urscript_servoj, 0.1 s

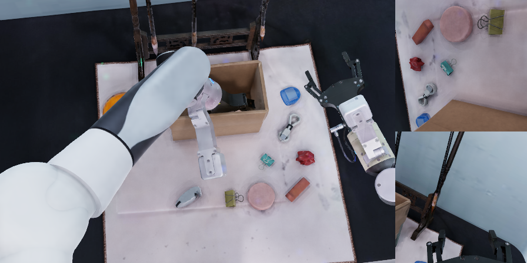R joints 13 34 -25 -81 14 -8 -2, 604 -225 147, 95 31 -3, 30 -88 38, 69. L joints -81 0 114 -34 18 -43 -25, 561 -49 56, 12 -45 -88, -4 89 -46, 27. Camera 170 48 999, 35 -1 -94, -4 -100 0
servoj([0.2250, 0.6014, -0.4292, -1.4134, 0.2386, -0.1418, -0.0375]) # right
rq_move(0) # right
servoj([-1.4190, 0.0014, 1.9836, -0.5867, 0.3145, -0.7537, -0.4450]) # left
rq_move(157) # left

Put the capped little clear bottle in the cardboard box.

servoj([-1.4007, -0.0124, 1.9899, -0.5572, 0.3271, -0.7609, -0.4252]) # left
rq_move(255) # left
